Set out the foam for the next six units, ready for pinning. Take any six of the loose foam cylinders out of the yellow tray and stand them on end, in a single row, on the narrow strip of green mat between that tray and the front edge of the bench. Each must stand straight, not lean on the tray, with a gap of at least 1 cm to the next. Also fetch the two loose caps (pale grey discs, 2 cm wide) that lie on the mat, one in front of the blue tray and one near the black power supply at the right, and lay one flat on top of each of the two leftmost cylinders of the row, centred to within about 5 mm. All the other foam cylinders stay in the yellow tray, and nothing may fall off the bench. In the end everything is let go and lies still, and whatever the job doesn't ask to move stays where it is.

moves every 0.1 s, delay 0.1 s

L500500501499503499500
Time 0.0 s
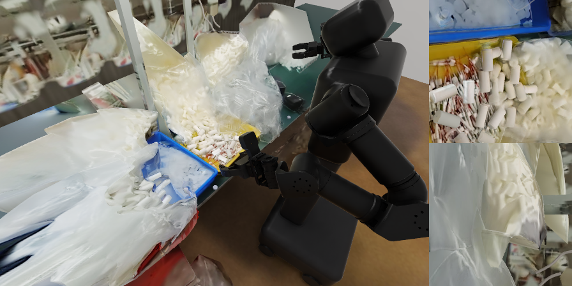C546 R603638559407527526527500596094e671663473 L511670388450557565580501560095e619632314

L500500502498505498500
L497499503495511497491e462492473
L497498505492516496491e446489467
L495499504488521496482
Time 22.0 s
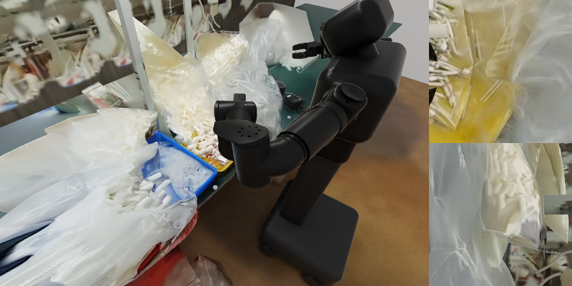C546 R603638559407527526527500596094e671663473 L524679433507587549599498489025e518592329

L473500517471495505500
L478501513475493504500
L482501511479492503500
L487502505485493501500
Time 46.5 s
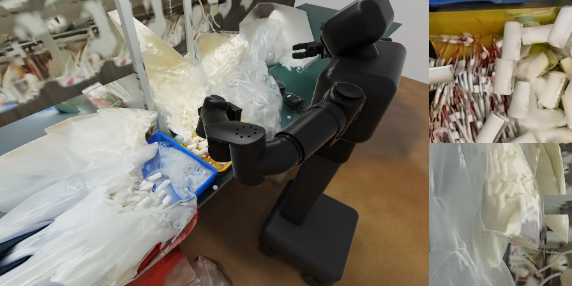C546 R603638559407527526527500596094e671663473 L507680404497600503566500575029e518595327

L498500500498496498500
hold
hold
hold
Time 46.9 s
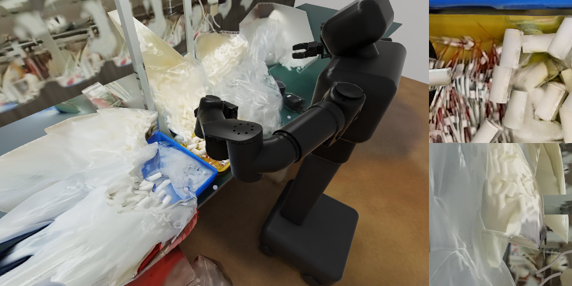C546 R603638559407527526527500596094e671663473 L506680404500600500562500579029e516595328

hold
L501502500500497500500
L502505500500494500500
L503513499500494500500
L504519499499495500500
L503519498
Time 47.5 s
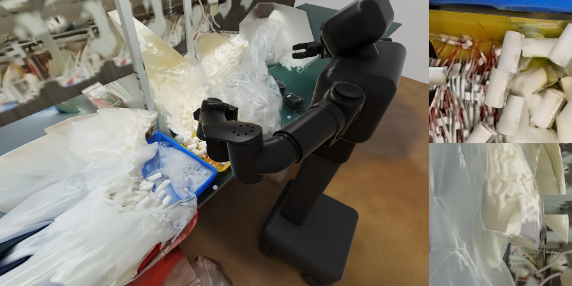C546 R603638559407527526527500596094e671663473 L506683405499600501555500583029e517596328

L503517499
L501511499500500500479
L501506499500500500479
L500502500500500500483
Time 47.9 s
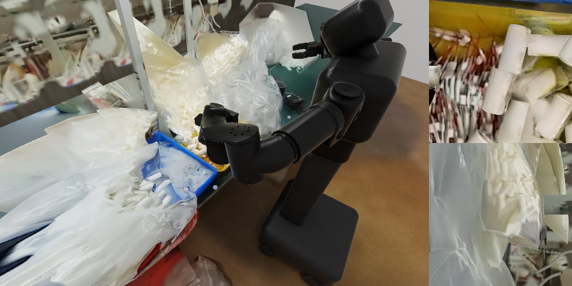C546 R603638559407527526527500596094e671663473 L507689404500600500554500584020e516597329

L500501499500500500494
hold
hold
L500496499
L500492499500500500505
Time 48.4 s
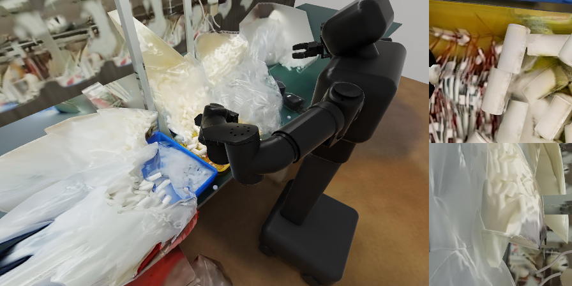C546 R603638559407527526527500596094e671663473 L507689404500600500554500584012e517597328

L500483500502502503500
L499477501504505506500
L500478501508512510500
L501481500511517513500
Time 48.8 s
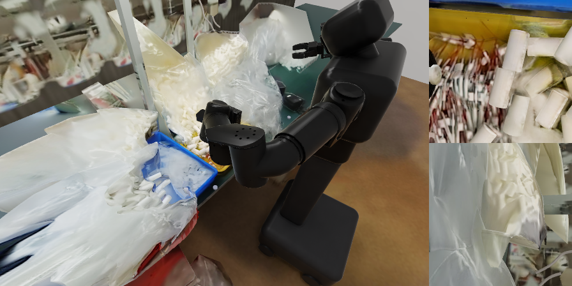C546 R603638559407527526527500596094e671663473 L507683404494600504559500581012e519596324

L504487498513520513500
L504492498515523514500
L506495495517522514500
L508496494519521513500
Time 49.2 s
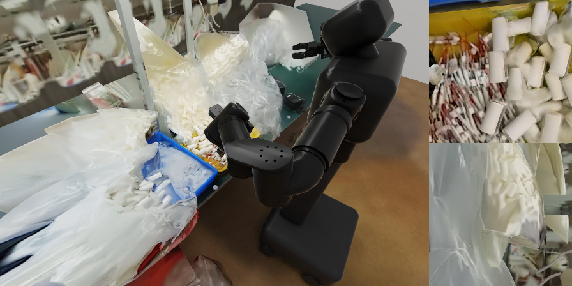C546 R603638559407527526527500596094e671663473 L507679404479594529580500559012e532596311

L510496493522518511500
L512496492524517511500
L516498488527513511500e592502470
L520499485530511510500e584502480
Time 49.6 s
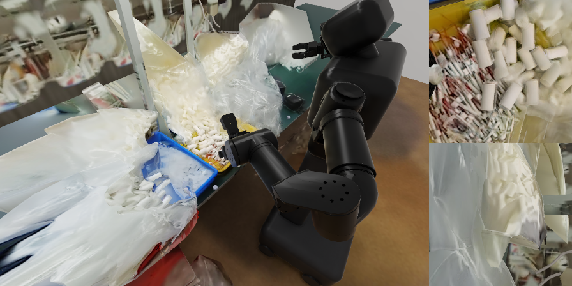C546 R603638559407527526527500596094e671663473 L508676402474575560592501539012e557599296

L524502481531506509500e570509491
L521505479531501509500e552521499
L518511482530497509500e536540506
L513517485529495509500
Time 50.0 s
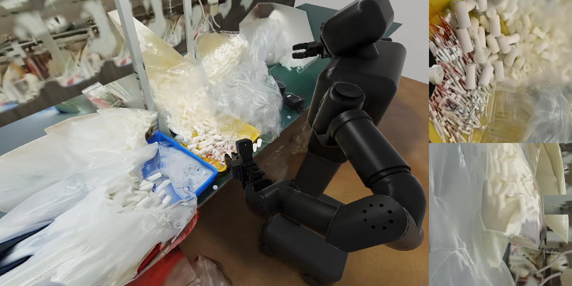C546 R603638559407527526527500596094e671663473 L514674397470539587595501532012e582605293

L507522491524496507500
L502524496520497506500
L498519500514498505500
L497515501509499503500
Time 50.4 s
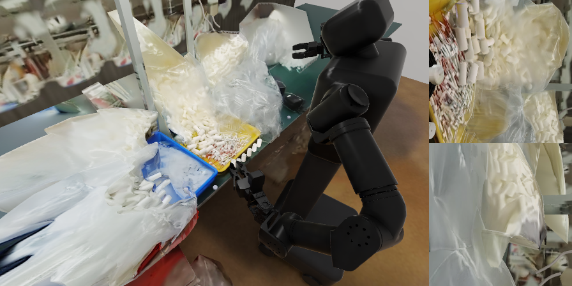C546 R603638559407527526527500596094e671663473 L518682393464506593593500536012e589626300

L496505501504499502500
L498502500
hold
hold
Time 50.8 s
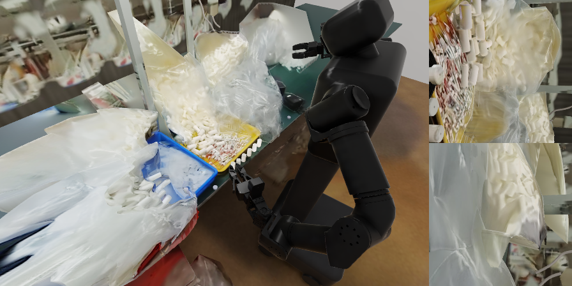C546 R603638559407527526527500596094e671663473 L518685393464500593593500536012e590634304

hold
L499502500
L499506500
L499509500
L500510501
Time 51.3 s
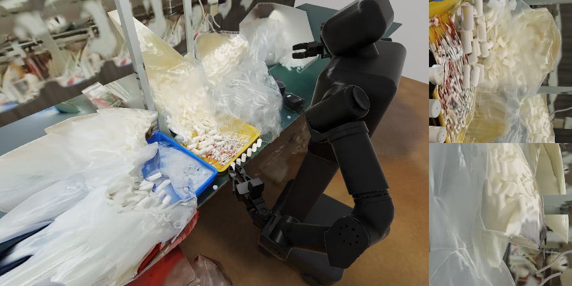C546 R603638559407527526527500596094e671663473 L517686393463500593593500537012e590635305

L500507501501500500519
L500504501501501500519
L499502500500500500515
L499500500500500500506
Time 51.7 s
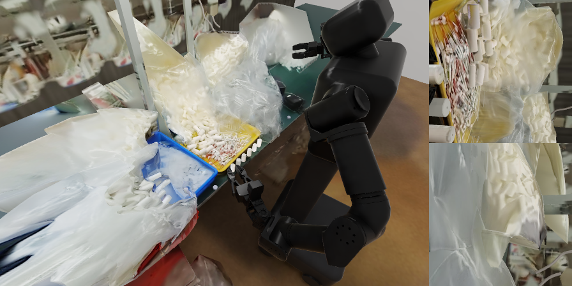C546 R603638559407527526527500596094e671663473 L517688394464500593593500536026e590637306

hold
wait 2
L501497498498500499500
L501493496497500499500
L502484494492500497500
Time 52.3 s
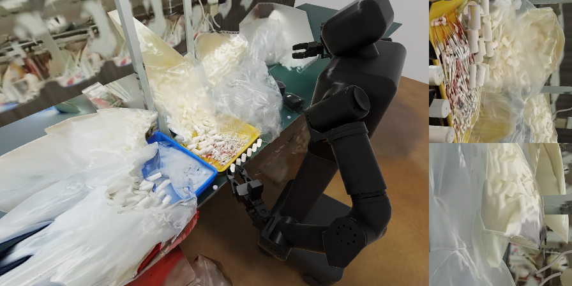C546 R603638559407527526527500596094e671663473 L517688393463501593593499537029e589634305

L503478494487500495500
L503474491482499493500
L501476487478497491500
L495482480475494489500
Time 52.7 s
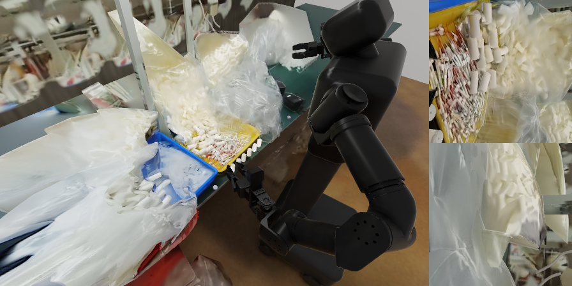C546 R603638559407527526527500596094e671663473 L516680389461524589592499540029e588613295

L490489475475491488500
L485495469476488487500e509449500
L482498466477486487500
L481499468478486487500
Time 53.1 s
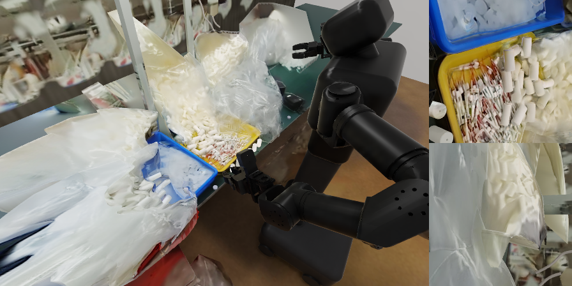C546 R603638559407527526527500596094e671663473 L511678377457560568584498555029e588589292

L481501472478486486500
L483504482482488487500
L485505491486490488500
L489506495490492492500
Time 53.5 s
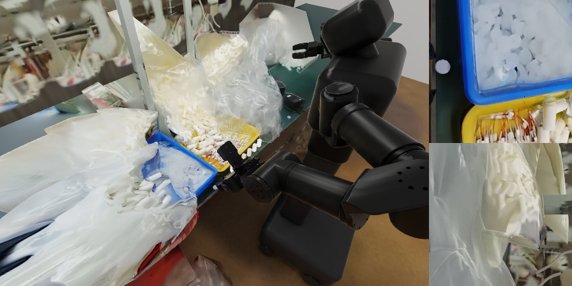C546 R603638559407527526527500596094e671663473 L505680367462584539570498572029e579583292

L491504500494495496500
L497503500497497497500
L498501500
L498500499
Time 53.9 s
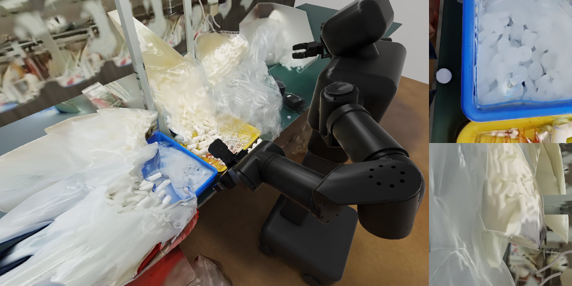C546 R603638559407527526527500596094e671663473 L503682367466589530565499576029e568585293

hold
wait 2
L498504502
L497508504
L495515508
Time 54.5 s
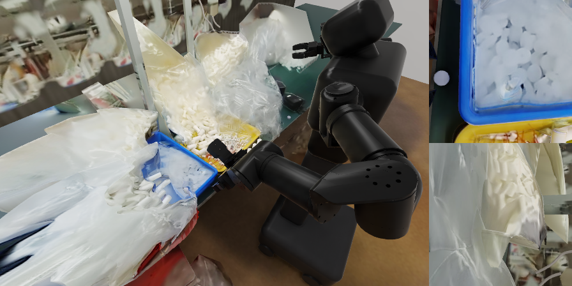C546 R603638559407527526527500596094e671663473 L502683367465589530565500576029e566585293

L493521510
L494520509
L496516506
L497509502500500500482
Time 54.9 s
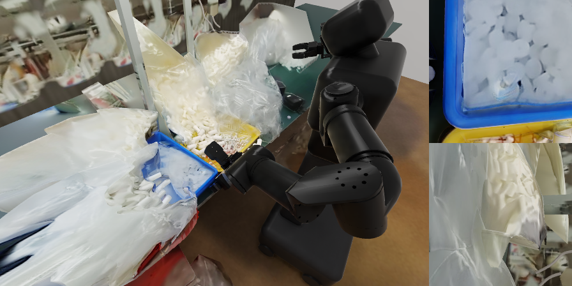C546 R603638559407527526527500596094e671663473 L499690371466589530565500576029e560588295

L499505500500501500482
L500502499500500500486
L500501500500500500494
L500501500500500500495
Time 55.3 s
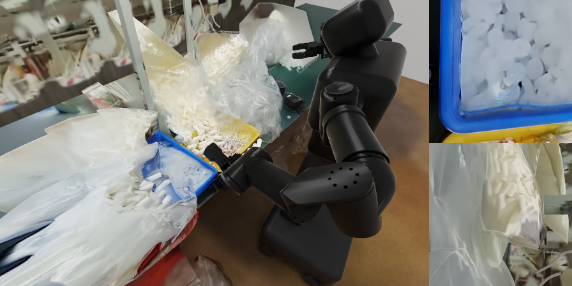C546 R603638559407527526527500596094e671663473 L499691371466589530565500576018e558589295

L501501500500500500495
L501496500500500500505
L501492499
L502481499500502500500
L503473501500504501500
L504471505501510501500
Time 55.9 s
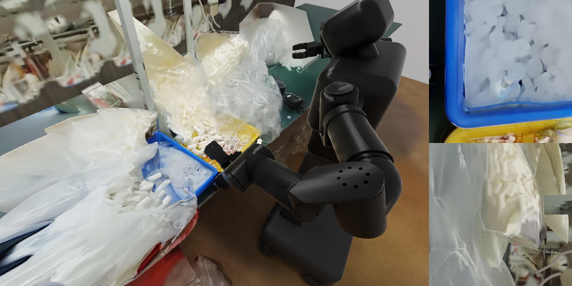C546 R603638559407527526527500596094e671663473 L500687370467590530566500575018e560587295

L507474507501515501500
L508482509500522501500
L512490512500527501500
L515496512500529501500
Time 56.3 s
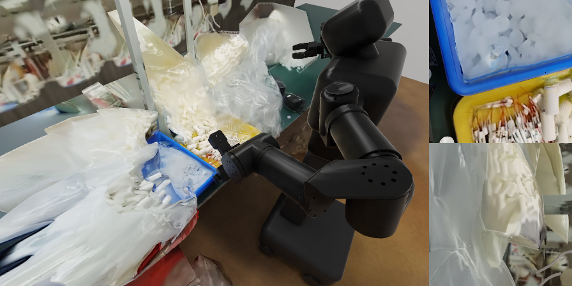C546 R603638559407527526527500596094e671663473 L503678374475589538583500555018e564585294

L517498512500530500500
L518499513500529500500
L519500516500529500500
L520502518500525499500
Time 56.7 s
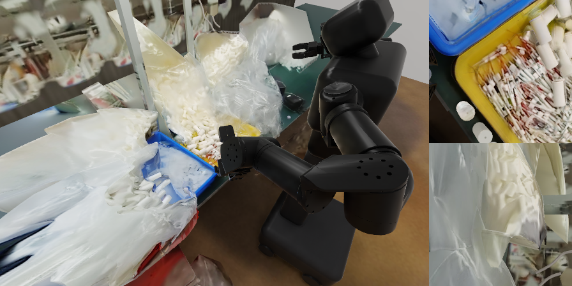C546 R603638559407527526527500596094e671663473 L510677379493589545599500515018e562583295

L518503518500521499500
L514503514500514500500
L511503511500508500500
L507501507500504500500
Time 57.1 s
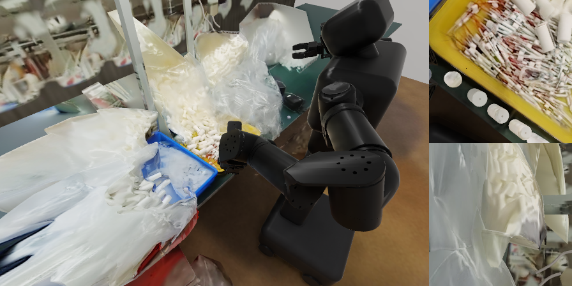C546 R603638559407527526527500596094e671663473 L516678385505589545599500490018e557583296

L503500503
hold
hold
L501501504
L501501509
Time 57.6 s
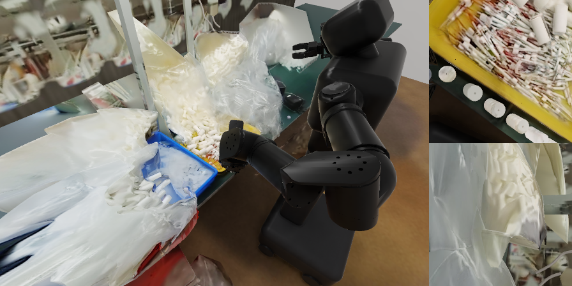C546 R603638559407527526527500596094e671663473 L517679387506589545599500487018e555584297

L502503515
L502504518
L502506513
L501506506
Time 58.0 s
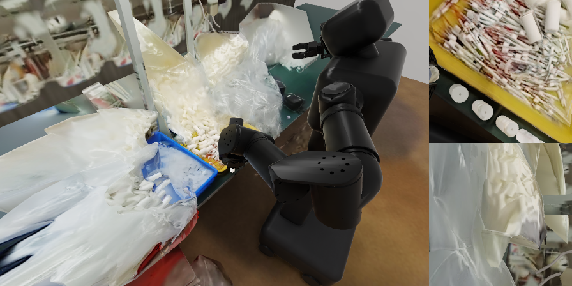C546 R603638559407527526527500596094e671663473 L518680392506589545599500487018e551586298

L500505501500500500514
L500503500500500500511
L500502500500500500508
hold
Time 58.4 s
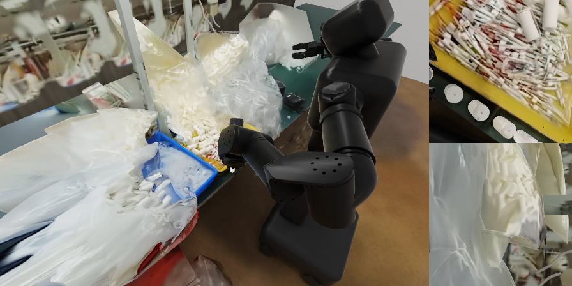C546 R603638559407527526527500596094e671663473 L518682393506589545599500487026e549587299

hold
hold
R500502493500499499500 L499496498
R500505487500498499500 L499492497
R501511472499495497490 L497484492
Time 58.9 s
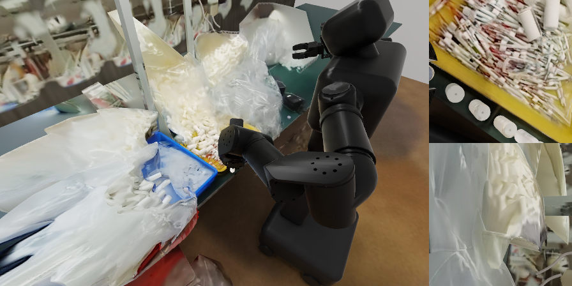C546 R603639558407527525526500597094e672663471 L518681392506589545599500487027e550587299

R502515460499494496490e523495470 L496478487501501500500
R502518449499492495482e529491459 L489474477504502500510
R504522443499491494485 L483473469506503500510
R503523439499491494481 L478479462507502500517
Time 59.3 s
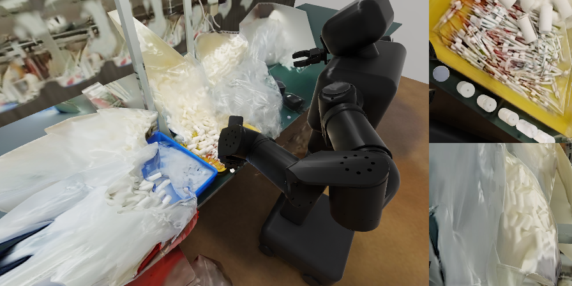C546 R603645541407533516516500599082e680660458 L516672386509587548599499483031e558583296

R502523439499491493486e534473450 L479484462507502499513
R502522439499490493481e551456455 L484491470505501499512
R504524438499490493486 L488494480503500500507
R504525438499490493481 L495497491
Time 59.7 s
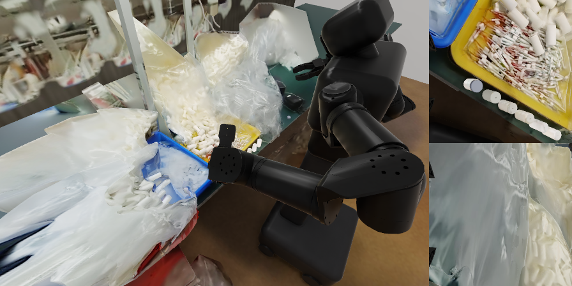C546 R604653517408540503503499600061e693648440 L509666373511582555598500480046e567580294

R504524437499490493487e540437470 L498499497
R503525440499491492482e532440477
R503526441498491492488
R499530453499492490487
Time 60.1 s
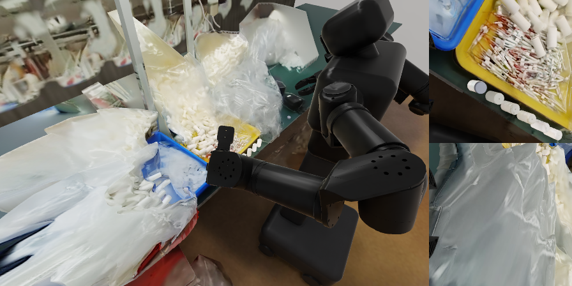C546 R605663494413549492490499600042e708627429 L508666372511582556598500480048e567581294

R497535466500494488492e522474521
R495535479501495488495e524486541
R496537486501495487500
R495526494501497491500
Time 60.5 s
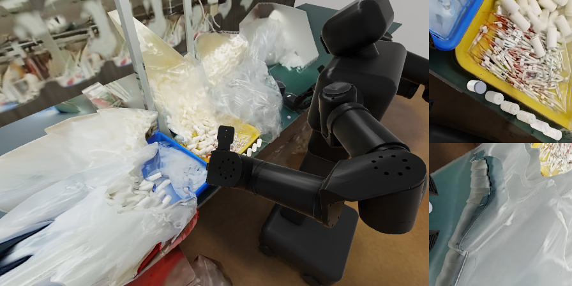C546 R605677482424564487483500599033e715618435 L508666372511582556598500480048e567581294

R494514496501498495500
R497506498e504501519
R498501499e504497513
hold
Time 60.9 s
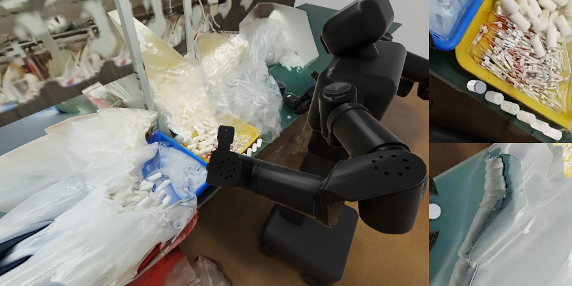C546 R603683481429569486481500598032e716620444 L508666372511582556598500480048e568581294

hold
hold
R499504500
R498508499
R493514498
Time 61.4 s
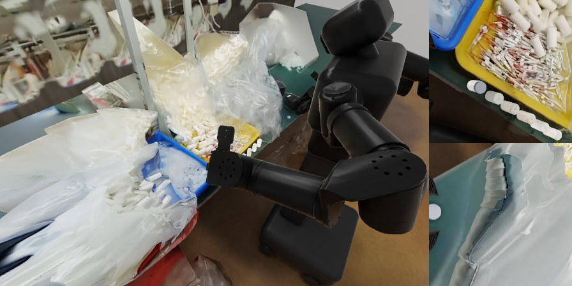C546 R603684481429569486480500598032e717621446 L508666372511582556598500480048e568581294

R489518497
R489515496
R491511497e497510512
R495506499499500500480e499505509
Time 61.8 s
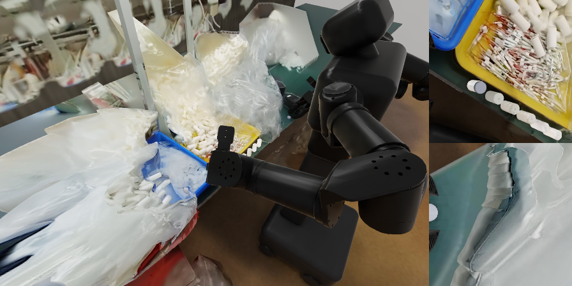C546 R600690480429569486481499598032e716624449 L508666372511582556598500480048e568581294

R498503499499500500480
R499501500500500500485
R499501500500500500494
hold
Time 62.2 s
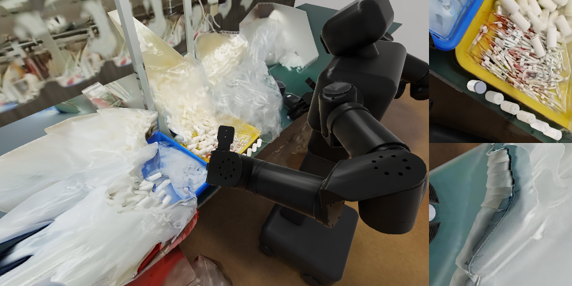C546 R599691480429569486481500598017e715625451 L508666372511582556598500480048e568581294

hold
R501495500500498500500
R502489500500496501506
R503477499500492502500
R504469498500488503500
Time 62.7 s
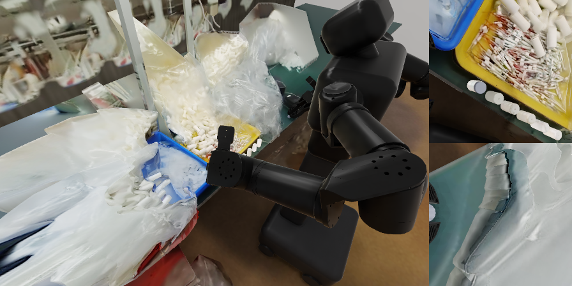C546 R599688480430569482477501597017e716625453 L508666372511582556598500480048e568581294

R497464493500482502500
R492465487501478501500
R479467479502473501500
R472473471502470500500
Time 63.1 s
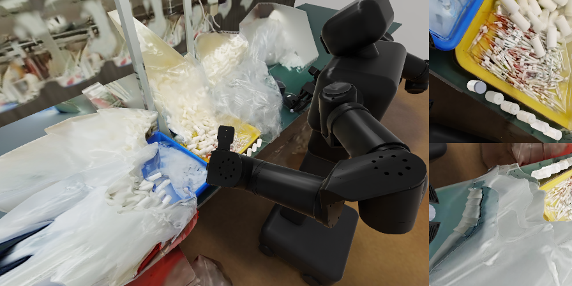C546 R598675475436567463451502587017e714625466 L508666372511582556598500480048e568581294

R466476465503470500500
R465479463502471500500
R462483461502477500500
R459488462502482500500
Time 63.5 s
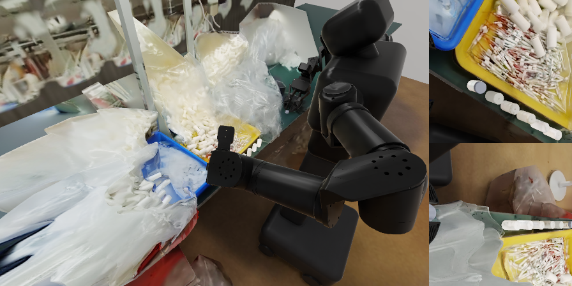C546 R585666461456569442422501562017e694634500 L508666372511582556598500480048e568581294

R455492456502488501500e404529532
R450495453501492501500e399531514
R451497451501493501500
R454500454501495501500
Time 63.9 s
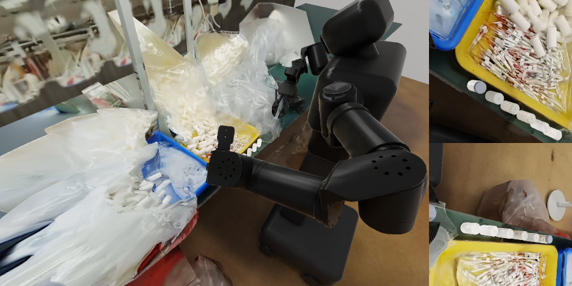C546 R567664445463570438414501552017e659645512 L508666372511582556598500480048e568581294

R456505455500497501500
R457509455
R459514455
R460516455
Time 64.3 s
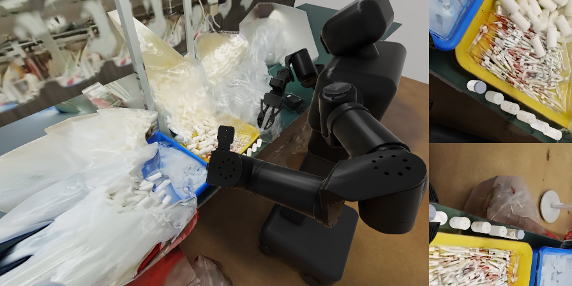C546 R549667427464569437413499549017e632650504 L508666372511582556598500480048e568581294

R462518457
R462518459
R469517466
R475516472
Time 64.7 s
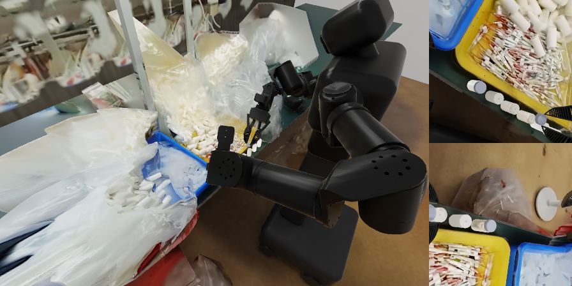C546 R534674410465569437413500549017e617653491 L509666372511582556598500480048e568581294

R484512483
R491508490
R496503496e494496501
R499500497e495496503
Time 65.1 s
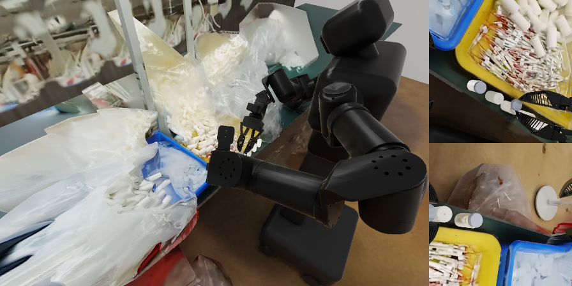C546 R528678404465569437413500549017e612653486 L509666372511582556598500480048e568581294

hold
hold
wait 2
R498500496
R496501493
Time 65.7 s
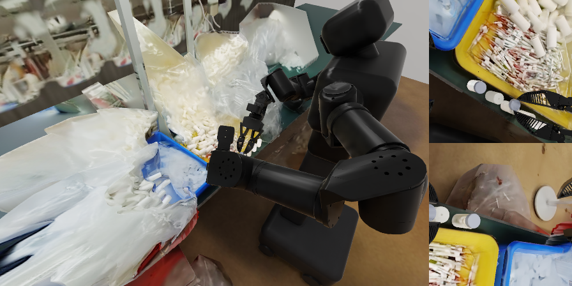C546 R527678404465569437413500549017e611652486 L509666372511582556598500480048e568581294

R493503488
R491505486
R494506490e492496497
R497506495e495495502
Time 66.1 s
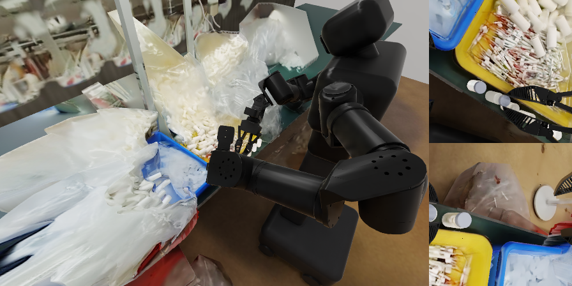C546 R525680400465569437413500549017e609652484 L509666372511582556598500480048e568581294

R498504500501499500514
R500503500500499499512
R500501500500500500509
hold
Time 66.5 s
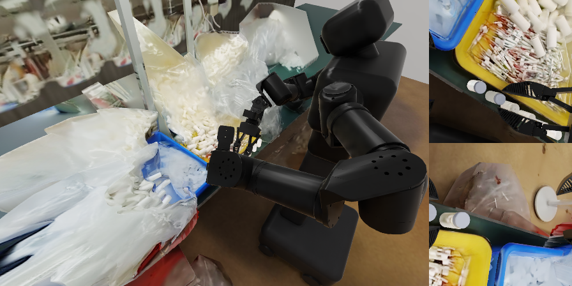C546 R524681399466570437412500548026e608650485 L509666372511582556598500480048e568581294

hold
hold
R501496501
R502493502
R503482505500500500508
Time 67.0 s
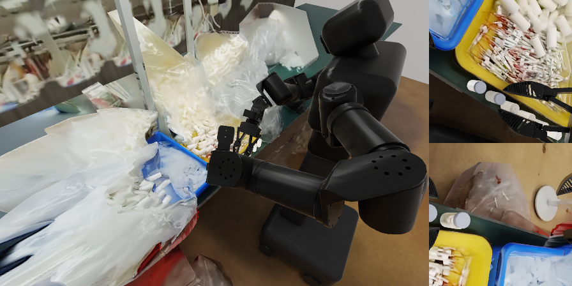C546 R525681399465570437412500548027e607650485 L509666372511582556598500480048e568581294

R504474508500500500508
R502467509500500501516
R503467509500500501513e489486511
R502473506499500501514e490487510
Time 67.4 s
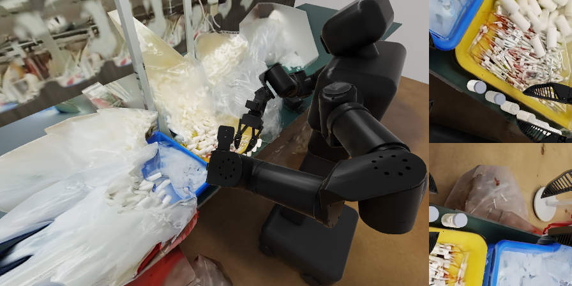C546 R527671402466570437412501548039e606648487 L509666372511582556598500480048e568581294

R499481506500500501509
R500492503500500500505
R499496501
hold
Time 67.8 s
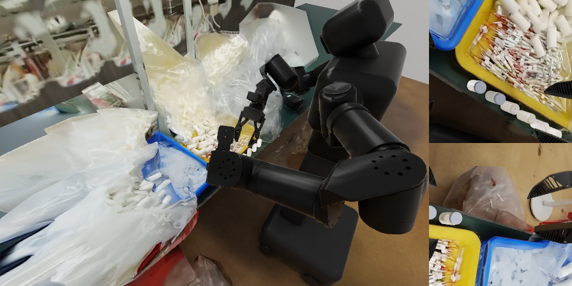C546 R527665404465570437412500548049e603645489 L509666372511582556598500480048e568581294

hold
hold
hold
hold
